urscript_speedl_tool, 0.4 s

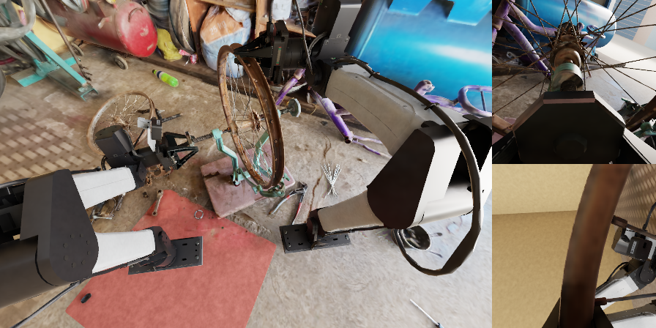R -12 197 387, -100 0 -6, 0 100 -2, 15. L -160 406 311, 92 2 38, 37 -30 -88, 60. Camera 790, 0 86 51, 100 0 0

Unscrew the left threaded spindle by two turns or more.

speedl(in_tool([0.000, 0.000, 0.000, 0.00, 0.00, 0.00]), a=5) # right
rq_move(255) # right
speedl(in_tool([0.001, 0.001, 0.001, -0.03, -0.02, -1.97]), a=5) # left
rq_move(126) # left
